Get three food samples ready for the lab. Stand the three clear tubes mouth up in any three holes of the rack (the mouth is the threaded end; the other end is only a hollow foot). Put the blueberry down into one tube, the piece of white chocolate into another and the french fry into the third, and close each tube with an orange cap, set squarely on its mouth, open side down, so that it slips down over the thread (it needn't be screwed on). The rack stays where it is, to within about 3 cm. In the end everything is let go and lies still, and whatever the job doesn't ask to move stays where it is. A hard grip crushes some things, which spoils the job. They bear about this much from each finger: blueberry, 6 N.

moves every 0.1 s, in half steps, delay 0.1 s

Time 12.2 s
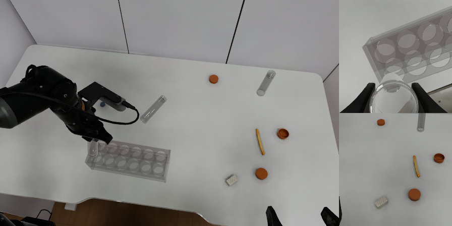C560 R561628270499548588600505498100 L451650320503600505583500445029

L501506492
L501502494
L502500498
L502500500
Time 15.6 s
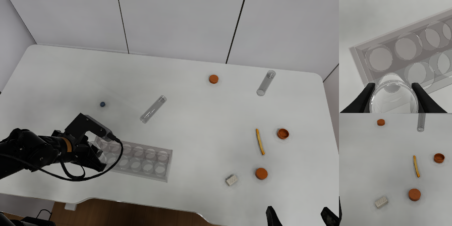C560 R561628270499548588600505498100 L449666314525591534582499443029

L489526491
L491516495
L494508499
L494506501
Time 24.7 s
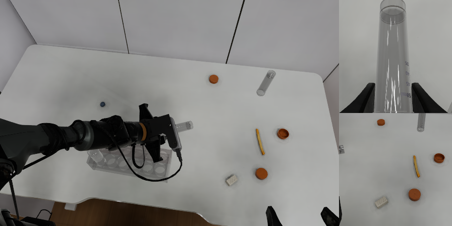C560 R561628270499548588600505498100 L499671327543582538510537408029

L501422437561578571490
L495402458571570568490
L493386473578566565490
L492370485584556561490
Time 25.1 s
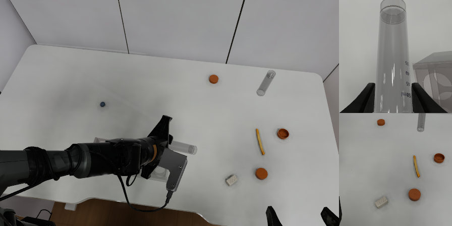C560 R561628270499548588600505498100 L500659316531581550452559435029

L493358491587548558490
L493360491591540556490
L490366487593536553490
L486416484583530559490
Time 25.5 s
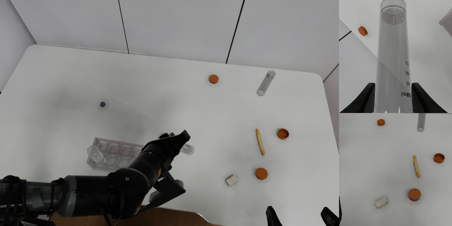C560 R561628270499548588600505498100 L501640311528559576419557486029

L480464480576526565490
L466536486561518573490
L456588489550514581490
L457586495536510566490
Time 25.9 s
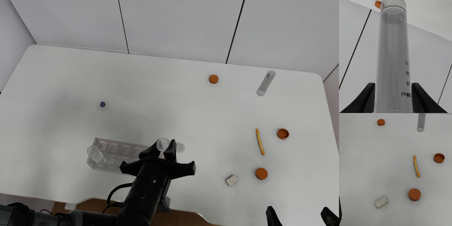C560 R561628270499548588600505498100 L497643307523541588404522515029

L462562501528506549490
L476524505519502526490
L487500508514498512490
L493488507511498505490
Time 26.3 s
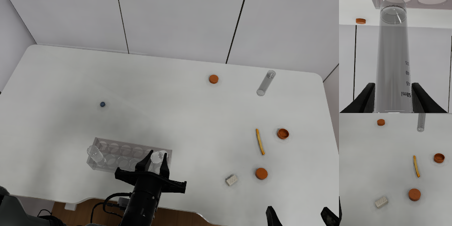C560 R561628270499548588600505498100 L493653306520538590402501521029

L493486509510496503490
L493486509510496501490
L493486509510496501490
L495488507506496501490
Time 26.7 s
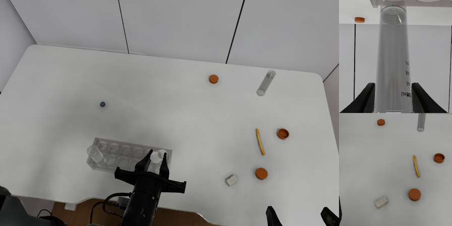C560 R561628270499548588600505498100 L493652307519536591402499520029

L496494502
hold
hold
hold
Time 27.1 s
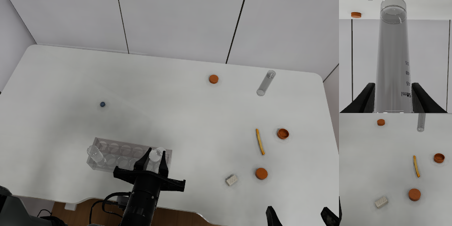C560 R561628270499548588600505498100 L492651307518534592402498520029

hold
L502498502496504500490
L504496504492506501490
L505494505488510499490
L507492505486512500490
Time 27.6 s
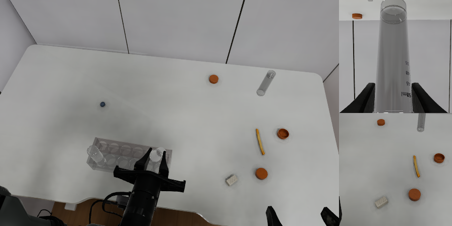C560 R561628270499548588600505498100 L493651307520536591402497522029

L502496504488510499490
L502500502492506499490
L500500500496504498490
hold
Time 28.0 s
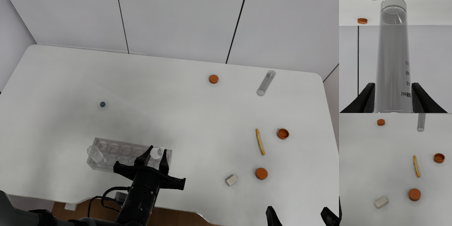C560 R561628270499548588600505498100 L493650308522540589403498524029

hold
hold
hold
hold
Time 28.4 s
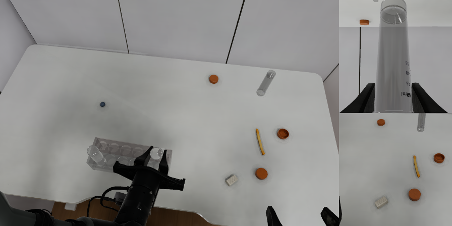C560 R561628270499548588600505498100 L493650308523541588403499526029

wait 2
L500504498
L500510498
L496514496
L493518493
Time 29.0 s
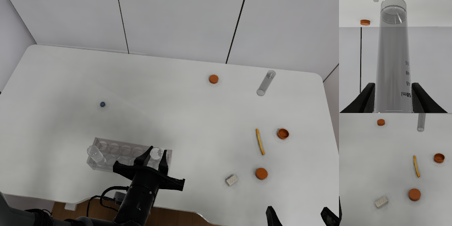C560 R561628270499548588600505498100 L493650308523541588403499526029

L496522486498500500490
L504524481494502501490
L506522485488502503490
L507520493483502506490
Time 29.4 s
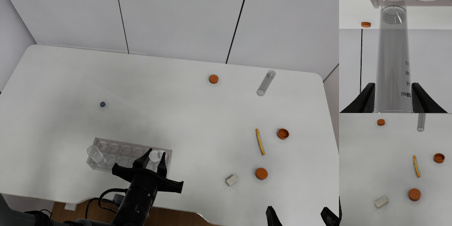C560 R561628270499548588600505498100 L493652306525542587404500527029

L506514501479500507490
L509508507475500507490
L509508507472500505490
L509508509472500505490
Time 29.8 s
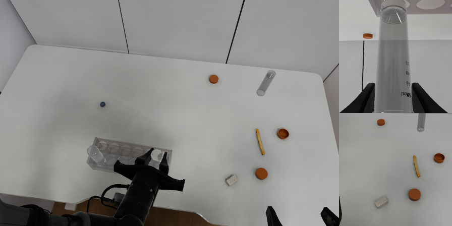C560 R561628270499548588600505498100 L493652308523552582404499527029

L509508509472500505490
L509508509473500507490
L509512507472500505490
L509514507472502505490
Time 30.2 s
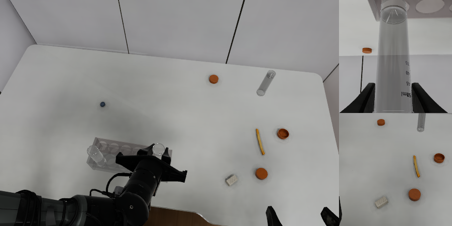C560 R561628270499548588600505498100 L494652310521563575404499527029

L505516507476500505490
L503516508483498506490
L502516502488498503490
L502514498492498503490
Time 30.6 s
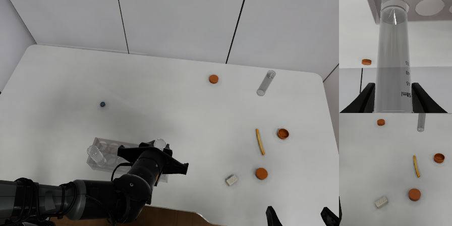C560 R561628270499548588600505498100 L494653312519569569404500527029

L502514496494498503490
L502514496494498503490
L502514496
L502514496
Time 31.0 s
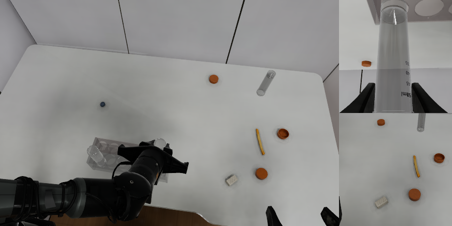C560 R561628270499548588600505498100 L494653312519570569404499527029

L502512496
L500512498
L500512498
L500510498
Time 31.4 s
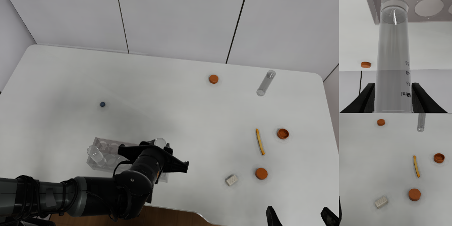C560 R561628270499548588600505498100 L494653312519570568404499527029

L500510496
L500504498
L500498498
L498484496
L498470496502500500490
L495468495512498497490
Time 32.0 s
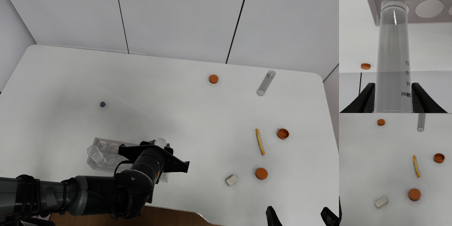C560 R561628270499548588600505498100 L494653312518572567404499527029

L493464493522498495490
L493468491533498490490
L491476491543498487490
L491480491546498484490
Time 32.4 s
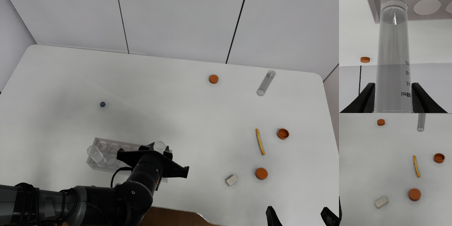C560 R561628270499548588600505498100 L494651309519563575403498526029

L495484491546500484490
L497484494539500487490
L500482496531500488490
L500480500519500492490
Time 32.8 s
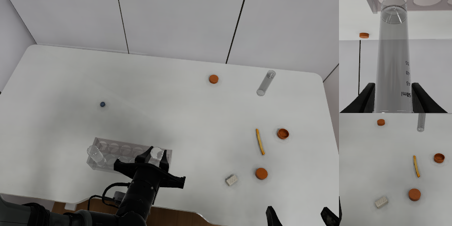C560 R561628270499548588600505498100 L493652308522546586403499525029

L500480502513500494490
L500482502510502497490
L500484502508502497490
L498484502508502497490
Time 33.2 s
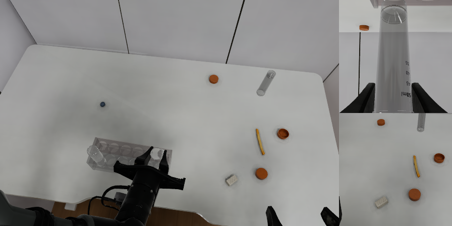C560 R561628270499548588600505498100 L493651308522543587403499525029

L500486502
L500490500
L500492500
L500494500
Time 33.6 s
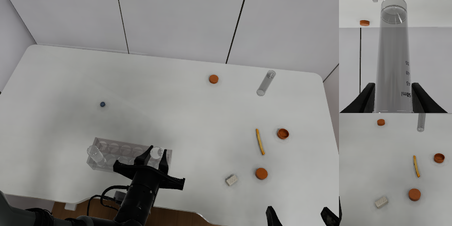C560 R561628270499548588600505498100 L493650308523541588403499526029

L498496500
hold
hold
hold
hold
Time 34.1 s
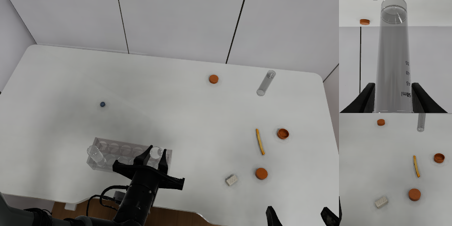C560 R561628270499548588600505498100 L493650308523541588403499526029

hold
L500504498
L500510498
L499516494
L497520492
L499524488
L502528484496502504490
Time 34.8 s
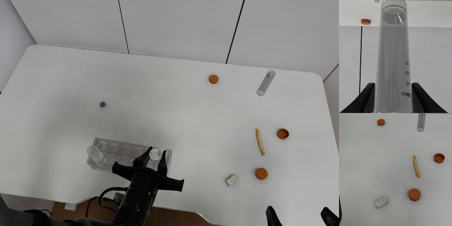C560 R561628270499548588600505498100 L493651307524540588403501526029

L505524487491502505490
L504522496485502506490
L504518502477502509490
L509512507473502507490
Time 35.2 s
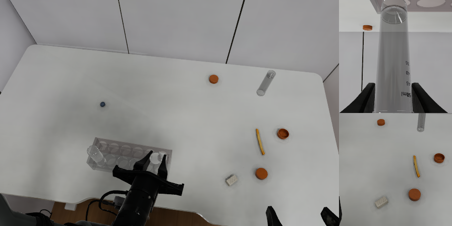C560 R561628270499548588600505498100 L493653306524544586404500527029

L511508511471502508490
L511508511471502508490
L513510511471502508490
L513508511470502506490
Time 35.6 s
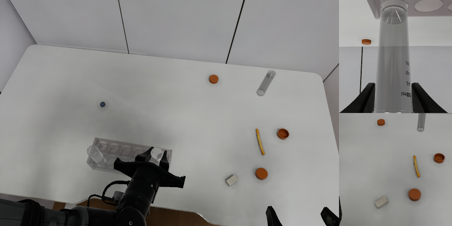C560 R561628270499548588600505498100 L493652308521556580404499526029

L513512511470502506490
L515514510470504506490
L511516511474502505490
L507518509480502504490
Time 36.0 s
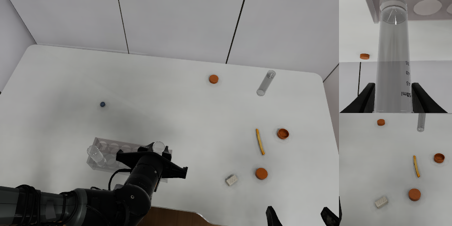C560 R561628270499548588600505498100 L494652311519567572403499526029

L506516503486502502490
L506516499490502501490
L506516497492500501490
L506514497492500501490
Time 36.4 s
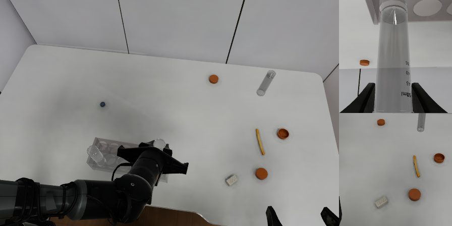C560 R561628270499548588600505498100 L494653312518569570404499526029

L506514497494500501490
L506514497494502501490
L506514497
L505512495
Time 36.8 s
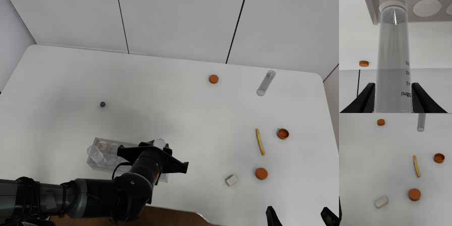C560 R561628270499548588600505498100 L494653312518570569403499526029

L504512496
L502512496
L502510496
L504504496
L502498496
L502484496
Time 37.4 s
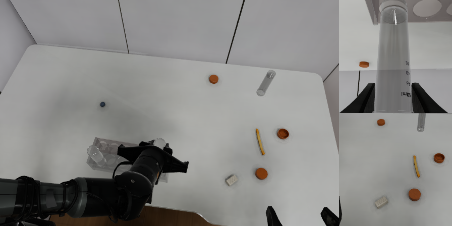C560 R561628270499548588600505498100 L494653312518571569403499526029

L500470496502500500490
L499466494512500497490
L495464495521498493490
L493468493533496490490
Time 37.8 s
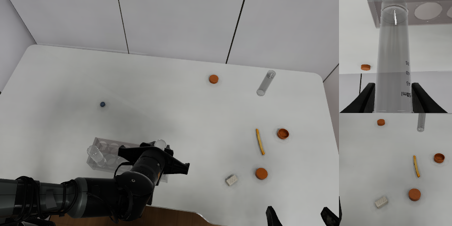C560 R561628270499548588600505498100 L495652311518570569404498527029

L489474493543496489490
L489478493547498486490
L493482493549498486490
L495480495539500487490
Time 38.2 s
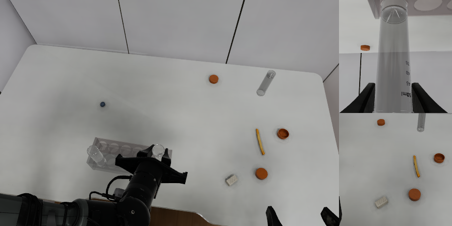C560 R561628270499548588600505498100 L493652308520554582403497526029

L498478496531500488490
L498476500521500491490
L500476504515500494490
L500478504511500495490
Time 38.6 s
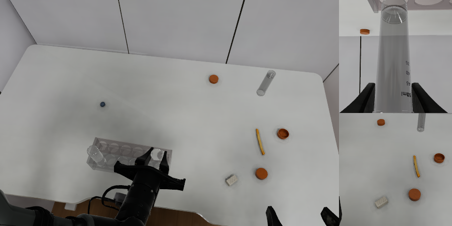C560 R561628270499548588600505498100 L493652307522545586403498526029

L498478504510500497490
L498478502510500497490
L498480502510500497490
L498482502508500497490
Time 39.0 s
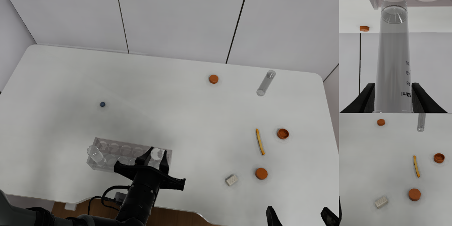C560 R561628270499548588600505498100 L493651308522543588403498525029

L500488502
L500492502
L500494500
L500496500
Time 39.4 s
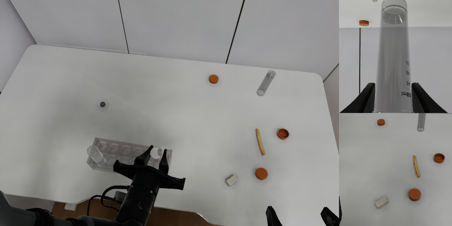C560 R561628270499548588600505498100 L493650308523541588403498526029

hold
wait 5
L499498508494492501490
L496498515488486503490
L501486528474472501490
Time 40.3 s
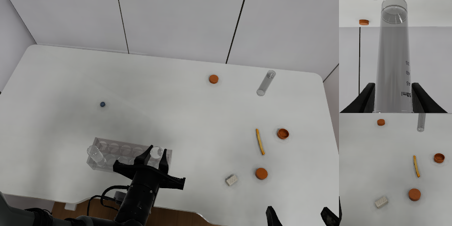C560 R561628270499548588600505498100 L493649308520542588403499523029

L506476536460464499490
L513484529449466498490
L516496520443472499490
L513516507450484504490
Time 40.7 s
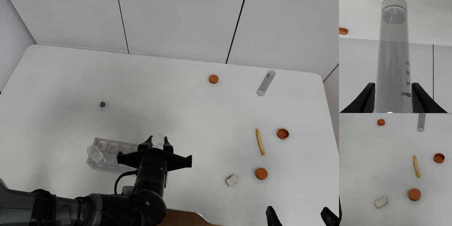C560 R561628270499548588600505498100 L493645314503562579400503501029

L510530499461494507490
L509532495475500507490
L510522497486502504490
L514514498494502501490
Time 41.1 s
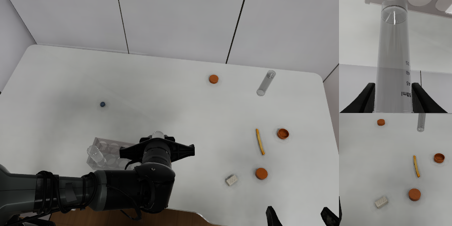C560 R561628270499548588600505498100 L493648314497573568400499497029

L514510500
L514508500
L512508501
L510506501
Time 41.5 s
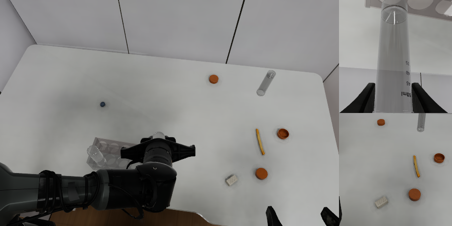C560 R561628270499548588600505498100 L494648314497574568400499497029

L508504501
L506502501
L504502500
hold
